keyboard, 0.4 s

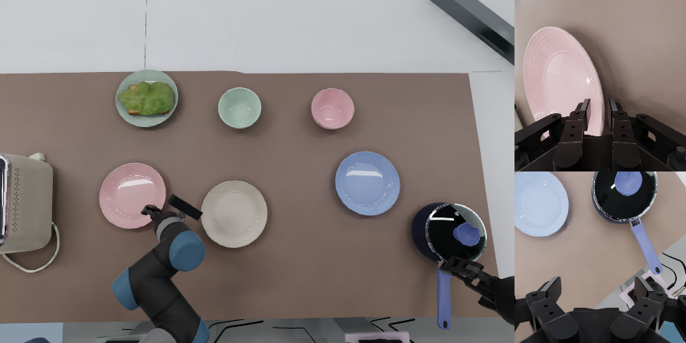R 404 558 -113, 0 100 2, 75 2 -66, 85. L -287 839 34, -52 79 33, 66 61 -43, 22. Camera 869, 1 98 18, 100 -1 0

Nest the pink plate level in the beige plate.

L> a1 s1 x22
